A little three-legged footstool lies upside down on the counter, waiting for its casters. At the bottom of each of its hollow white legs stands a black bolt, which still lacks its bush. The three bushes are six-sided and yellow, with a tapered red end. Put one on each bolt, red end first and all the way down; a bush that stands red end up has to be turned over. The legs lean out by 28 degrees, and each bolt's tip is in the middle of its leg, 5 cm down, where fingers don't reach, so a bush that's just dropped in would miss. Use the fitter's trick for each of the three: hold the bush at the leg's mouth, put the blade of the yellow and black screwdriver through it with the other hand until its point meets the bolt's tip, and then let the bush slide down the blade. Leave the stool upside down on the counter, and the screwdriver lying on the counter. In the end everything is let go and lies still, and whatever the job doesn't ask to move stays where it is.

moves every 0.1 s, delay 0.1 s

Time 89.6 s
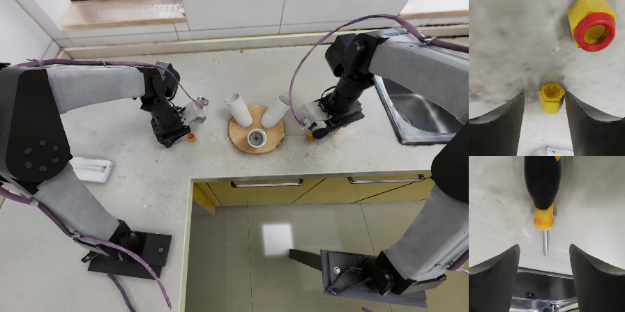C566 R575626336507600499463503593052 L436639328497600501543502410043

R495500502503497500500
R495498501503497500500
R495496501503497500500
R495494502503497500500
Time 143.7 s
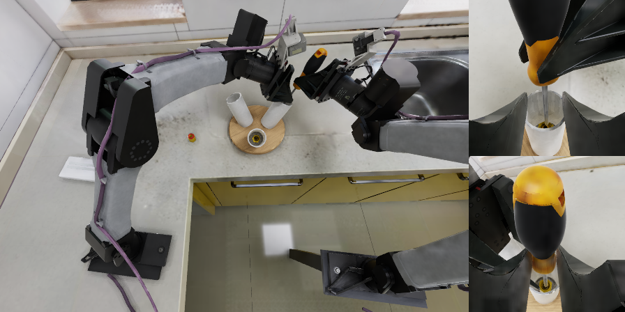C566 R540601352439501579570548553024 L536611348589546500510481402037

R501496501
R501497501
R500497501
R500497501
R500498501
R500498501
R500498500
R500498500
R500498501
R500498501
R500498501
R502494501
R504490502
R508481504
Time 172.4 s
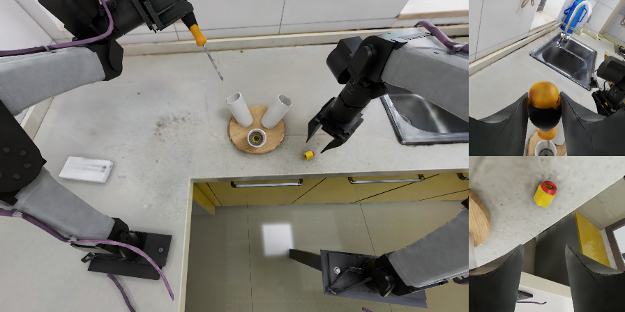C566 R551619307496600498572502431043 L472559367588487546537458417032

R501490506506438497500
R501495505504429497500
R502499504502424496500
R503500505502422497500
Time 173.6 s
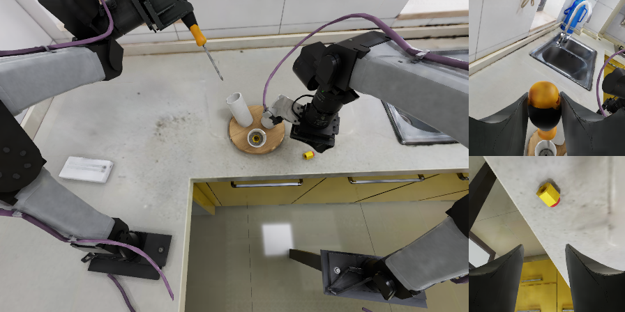C566 R555618311499600496523504597043 L472559367588487546537458417032

R498492505504438500500
R496502506503458500500
R495511505502475500500
R495515502502487500500
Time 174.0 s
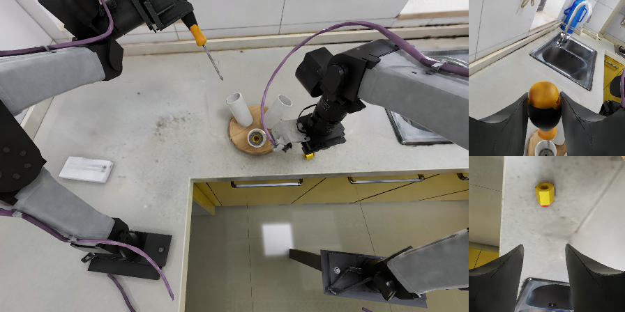C566 R554619313499600498468502595043 L472559367588487546537458417032

R497510500501493500500
R497509498500495499500
R497508499501497500500
R497510499
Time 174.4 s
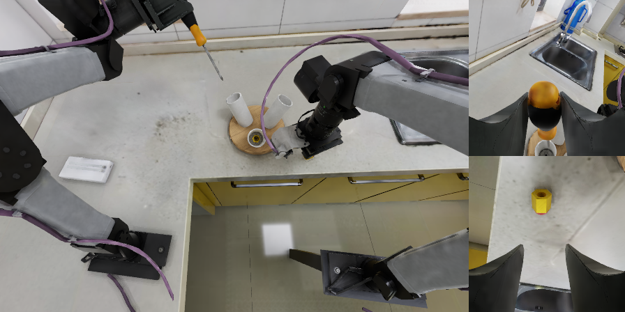C566 R554622314499600499462501592043 L472559367588487546537458417032

R498510498
R497509499
R497509498
R497509498
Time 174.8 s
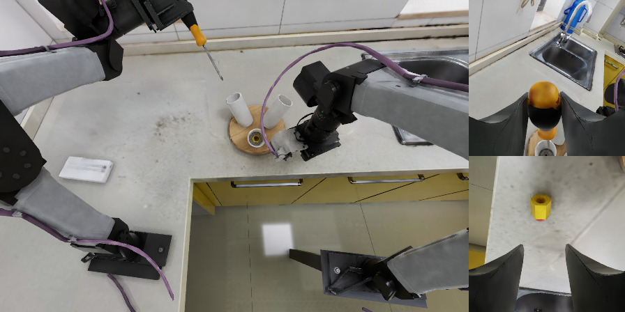C566 R554625314499600499461500592043 L472559367588487546537458417032

R498507498
R497505498
R497504499
R497504499
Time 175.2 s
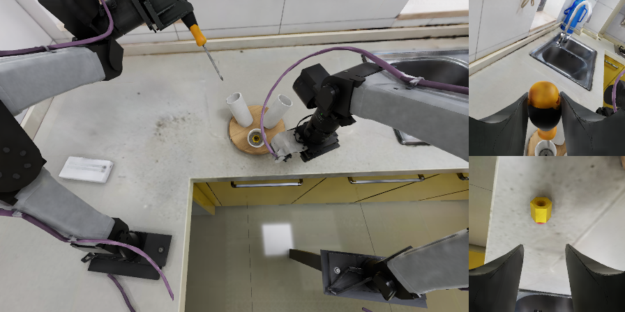C566 R554626314499600499461500592043 L472559367588487546537458417032

R497504499
R497504499
R498503499
R499503499
R500502499
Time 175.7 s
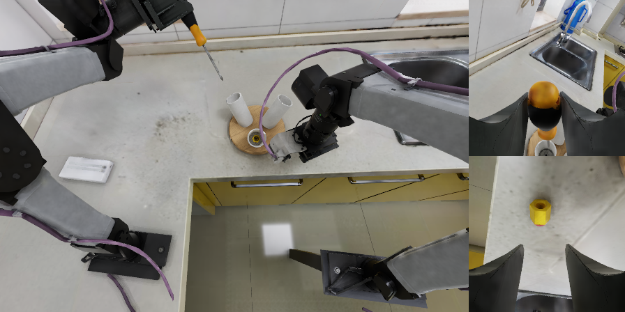C566 R553627314499600499461500592043 L472559367588487546537458417032

hold
hold
hold
R500507499500502499500
R499514498500504499500
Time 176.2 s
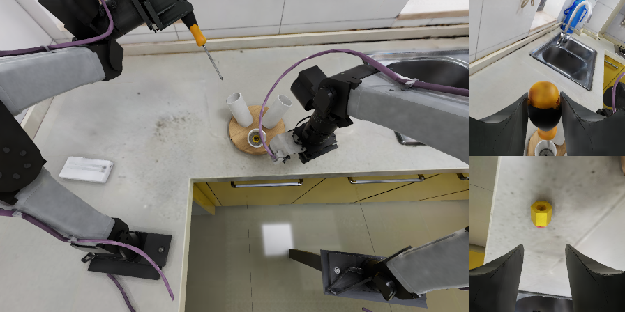C566 R553627314499600499460500592043 L472559367588487546537458417032

R500520496499505499500
R501519495499506499500
R502516496499506500500
R501513497500505500500
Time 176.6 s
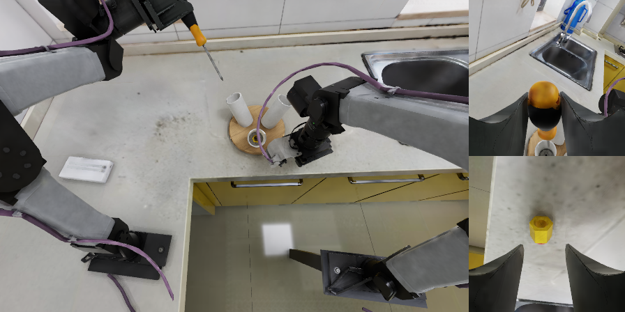C566 R553634313499600499462501593043 L472559367588487546537458417032

R501510497500504500500
R501508497499504500500
R501507498499503500500
R500508499500503500500
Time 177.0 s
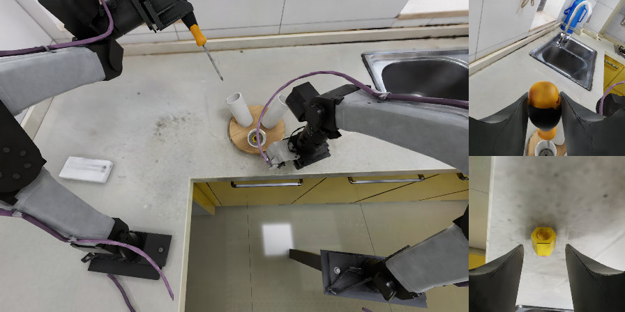C566 R553637313499600499464501593043 L472559367588487546537458417032

R500508499
R501507498
R501504499
hold
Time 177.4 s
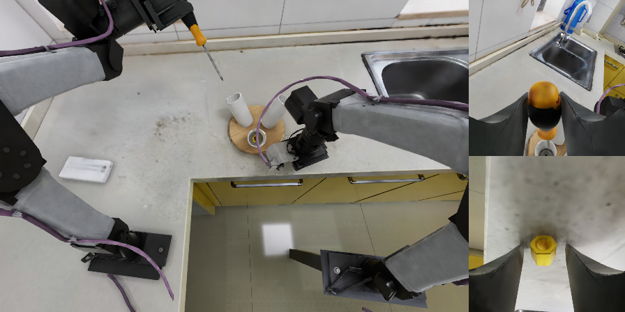C566 R553640312499600499465501594043 L472559367588487546537458417032

hold
hold
hold
R500499500500502500460
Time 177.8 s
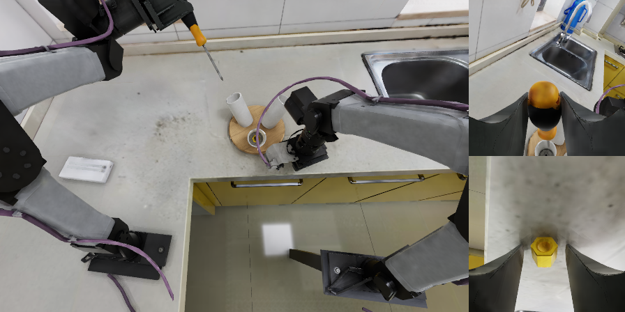C566 R553640312499600499465501594043 L472559367588487546537458417032

R500499500500501500460
R500499500500501500477
R500499500500500500477
R500499500500500500477
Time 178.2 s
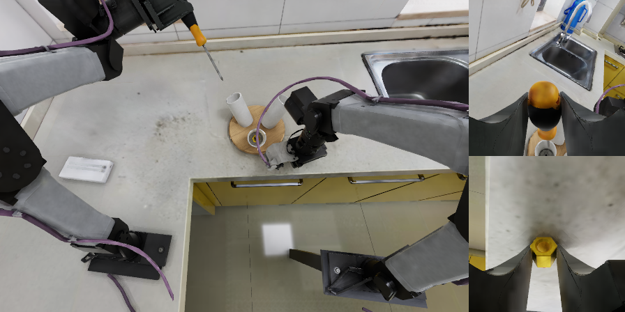C566 R553640312499600499467501594024 L472559367588487546537458417032

R499493502501501501490
R499486503501503502490
R491471508504507507490
R482455515507510512490
R471440520511513518490
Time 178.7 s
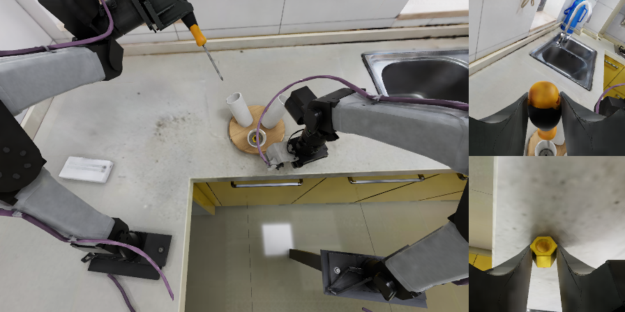C566 R553639311499600497470503595024 L472559367588487546537458417032

R465430520513514522490
R464426515512515525490
R464426511510515526490
R462433512507514527490
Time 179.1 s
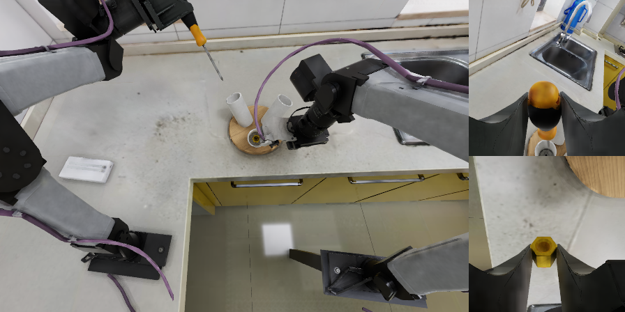C566 R545621316483598509484489598024 L472559367588487546537458417032

R459439516506514527490
R459449521503513526490
R460457523502512525490
R465468521500509522490
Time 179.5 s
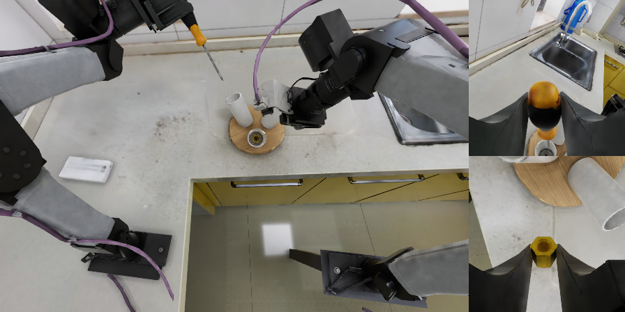C566 R535606322463591519502481598024 L472559367588487546537458417032

R466474520498508520490
R466472522497507521490
R467470522499507520490
R464465523498507523490
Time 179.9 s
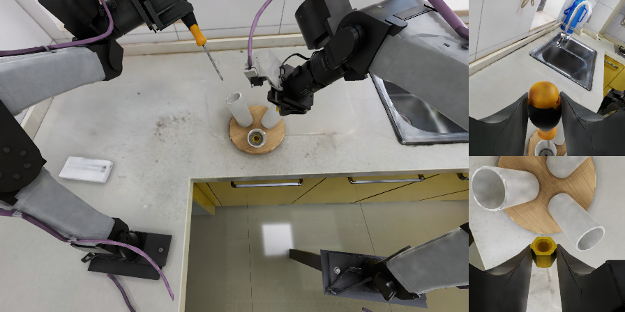C566 R525601329449583522514483598024 L472559367588487546537458417032

R460461525497507525490
R458470529495506527490
R460481528493505527490
R470489519492503521490
